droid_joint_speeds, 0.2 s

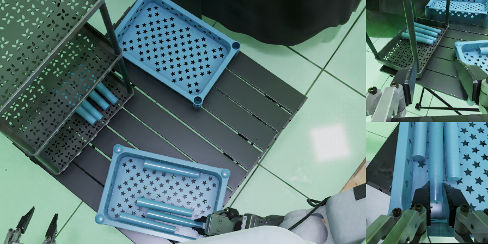R joints -23 36 -90 115 39 -7 24, 152 -17 42, 25 60 -76, 92 -38 0, 17. L joints 137 -58 -52 -120 -27 -14 22, 224 290 191, 79 -37 -50, -42 -91 0, 45. Camera 102 25 1334, 22 -4 -97, -19 -98 0

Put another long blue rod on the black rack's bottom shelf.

[0.14, -0.22, 0.00, 0.41, 0.02, -0.21, 0.02, 1.00, 0.00, 0.00, 0.00, 0.00, 0.00, 0.00, 0.00, 0.55]
